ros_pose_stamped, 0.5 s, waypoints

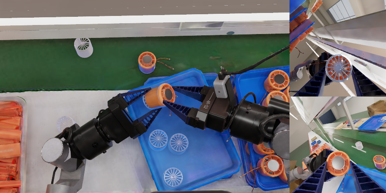R 386 -41 281, 43 89 -16, 76 -46 -46, 54. L 389 0 244, 51 -83 22, 65 54 54, 54. Camera 141 29 1126, 28 -1 -96, -2 -100 0
right_pose: {position: {x: 0.3863, y: -0.0414, z: 0.2806}, orientation: {x: -0.725, y: -0.236, z: -0.451, w: 0.465}}
right_gripper: {position: 0.0538}
left_pose: {position: {x: 0.3888, y: 0.0003, z: 0.2443}, orientation: {x: 0.449, y: 0.433, z: -0.168, w: 0.763}}
left_gripper: {position: 0.0537}

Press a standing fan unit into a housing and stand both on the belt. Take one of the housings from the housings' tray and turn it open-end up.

right_pose: {position: {x: 0.3869, y: -0.0351, z: 0.2740}, orientation: {x: -0.724, y: -0.236, z: -0.451, w: 0.465}}
right_gripper: {position: 0.0383}
left_pose: {position: {x: 0.3886, y: -0.0003, z: 0.2446}, orientation: {x: 0.450, y: 0.433, z: -0.169, w: 0.763}}
left_gripper: {position: 0.0383}
